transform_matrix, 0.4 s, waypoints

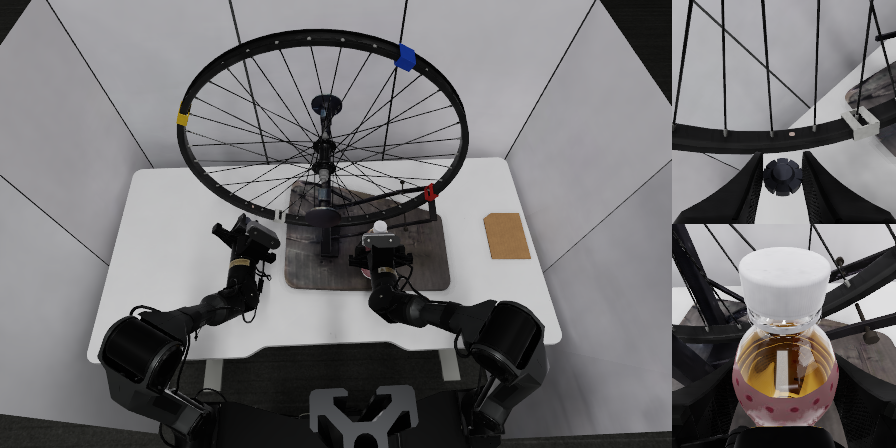R 368 -106 161, 88 -1 -47, -1 -100 1, 63. L 411 203 200, 97 3 -25, -16 -70 -70, 28. Camera -81 11 1035, 50 -2 -87, -4 -100 0
right matrix: 0.470 -0.010 0.883 0.368 0.005 -1.000 -0.014 -0.106 0.883 0.011 -0.469 0.161; gripper: 0.063
left matrix: 0.197 -0.162 0.967 0.411 -0.716 -0.697 0.029 0.203 0.670 -0.698 -0.253 0.200; gripper: 0.028

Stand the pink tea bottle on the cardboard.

right matrix: 0.390 -0.056 0.919 0.333 -0.067 -0.997 -0.032 -0.223 0.918 -0.049 -0.393 0.195; gripper: 0.023
left matrix: 0.196 -0.162 0.967 0.411 -0.716 -0.697 0.028 0.203 0.670 -0.698 -0.252 0.200; gripper: 0.000
